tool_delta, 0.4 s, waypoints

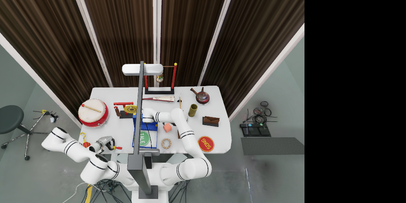R 95 1173 544, -33 93 15, 86 23 45, 64, tips -13 87 129, -26 139 148, -23 74 84, -38 78 71, -54 82 61. L -308 1259 385, 49 80 -35, 0 40 92, 21, tips -6 95 113, 11 113 147, 15 79 82, 32 81 74, 49 84 68. Camera 1309, -2 85 53, 100 2 0

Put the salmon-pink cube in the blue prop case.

R520567484501499449508t500500500i500499500 L500500500500500500479t500500500i500500500
